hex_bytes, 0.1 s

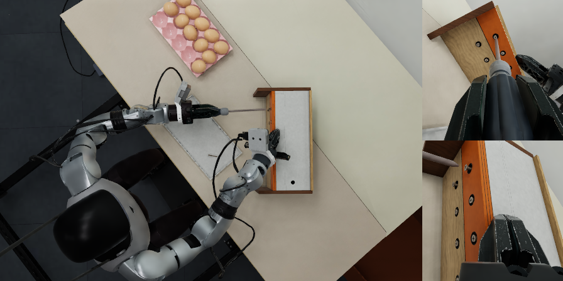R 183 1091 64, 46 50 73, 82 -56 -13, 0. L 9 1119 128, 100 0 6, 2 -91 -41, 26. Camera 1221, 0 100 4, 100 0 0

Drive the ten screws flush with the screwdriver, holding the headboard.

800800800800800800FFF7FB7F7817800800800FFF
